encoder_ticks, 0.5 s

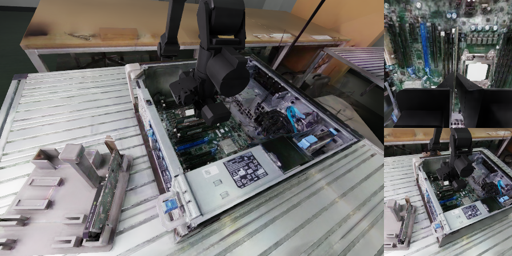R joints 26 117 98 -70 0 84, 352 176 89, 0 0 -100, -85 -53 -1, 1. Camera 678 157 398, -66 2 -75, -13 98 14
2348,3381,3160,1250,2048,3007,1

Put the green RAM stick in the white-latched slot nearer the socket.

2351,3385,3116,1301,2049,3010,0
